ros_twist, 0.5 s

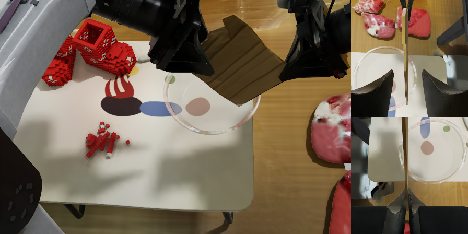R 303 -97 186, -8 85 -53, 99 0 -16, 2. L 308 16 226, -9 -85 -52, -99 0 17, 41. Camera -12 -13 727, 40 13 -91, 5 -99 -12

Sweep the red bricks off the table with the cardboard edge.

right_twist: {linear: {x: 0.000, y: 0.000, z: 0.000}, angular: {x: 0.00, y: 0.00, z: 0.00}}
right_gripper: {position: 0.000}
left_twist: {linear: {x: -0.005, y: -0.019, z: -0.009}, angular: {x: 0.02, y: 0.02, z: -0.05}}
left_gripper: {position: 0.040}
